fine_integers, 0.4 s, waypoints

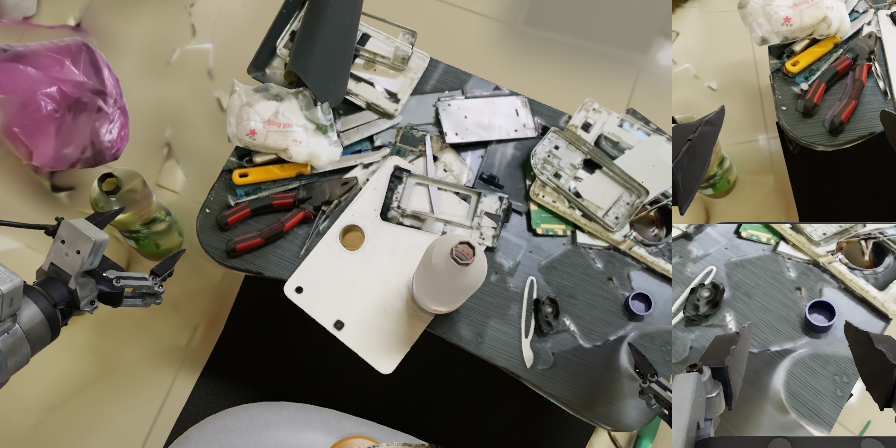R 366 -289 381, 66 41 -63, 54 -84 2, 57. L 297 325 426, 78 -24 -58, -26 -96 4, 92. Camera 125 37 1235, 29 10 -95, 31 -95 0
36593,-28863,38095,-25359,-7631,-12261,5702,29709,32479,42606,26419,-3205,13466,9220

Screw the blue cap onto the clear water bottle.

39417,-31337,35846,-25298,-9106,-10467,5590,29709,32479,42606,26419,-3205,13466,9220
